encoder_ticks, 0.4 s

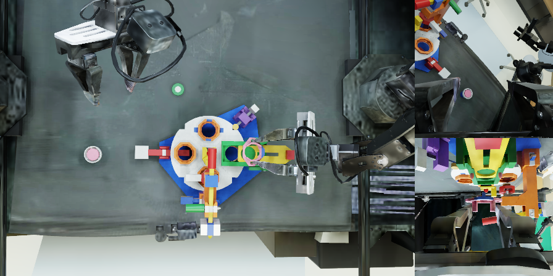R joints 42 -18 58 -95 38 123, -129 -140 153, 2 88 -48, -100 3 2, 37. L joints 22 7 -1 -51 106 56, -25 120 292, -82 4 -58, -43 63 65, 59. Camera -122 0 852, 3 -6 -100, 0 -100 6
2530,1838,2711,970,2477,3444,37,2300,2122,2038,1463,3250,2689,59

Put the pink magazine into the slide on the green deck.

2541,1865,2722,945,2475,3482,0,2229,2003,2140,1610,3197,2518,59
